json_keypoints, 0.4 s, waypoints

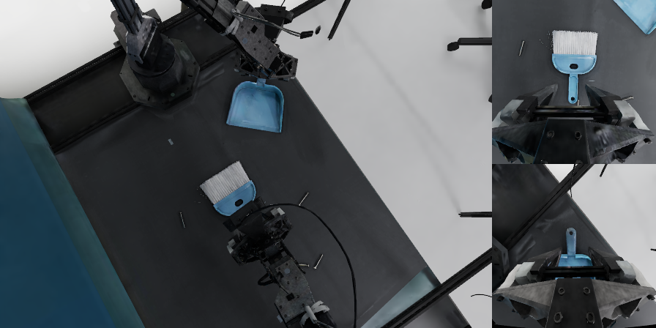R -244 -294 65, -24 -26 -94, -76 65 2, 62. L 8 26 50, 3 -50 -87, -100 -6 0, 63. Camera 11 9 792, -10 -15 -98, -85 53 0
{"right": {"points": [-214.6, -263.1, 177.5, -212.9, -320.4, 64.5, -274.8, -267.2, 66.1]}, "left": {"points": [4.2, 86.4, 153.4, -33.5, 23.6, 49.6, 49.7, 29.0, 49.6]}}

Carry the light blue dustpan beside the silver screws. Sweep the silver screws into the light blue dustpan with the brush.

{"right": {"points": [-218.0, -272.4, 140.7, -215.1, -331.8, 28.8, -276.3, -277.9, 28.3]}, "left": {"points": [-0.8, 74.8, 115.4, -38.5, 13.3, 11.1, 43.7, 17.6, 11.3]}}
